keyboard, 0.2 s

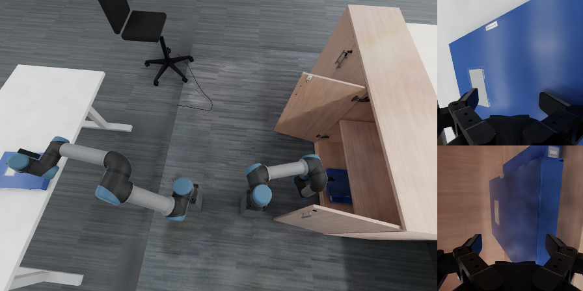R 968 1733 447, 91 40 -10, -40 92 4, 85. L -1124 1118 367, -61 78 14, 76 63 -17, 85. Camera 1855, 0 91 42, 100 0 0

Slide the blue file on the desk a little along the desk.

L> d12 s1
